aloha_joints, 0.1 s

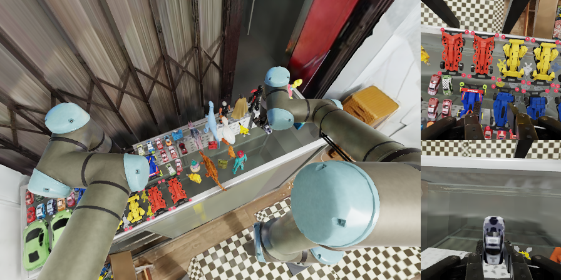R joints 64 -85 118 -127 -97 -29, 480 -419 127, 1 -12 -99, -6 99 -12, 28. L joints 62 -90 105 -106 -92 -34, 480 190 232, -1 -3 -100, -11 99 -3, 36. Camera 124 18 897, 44 -20 -88, -41 -91 0
[1.082, -1.575, 1.838, -1.850, -1.608, -0.588, 0.42, 1.125, -1.483, 2.055, -2.216, -1.684, -0.503, 0.32]

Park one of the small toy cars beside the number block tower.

[1.064, -1.364, 1.724, -1.831, -1.684, -0.627, 0.41, 0.994, -1.411, 2.060, -2.303, -1.678, -0.599, 0.00]
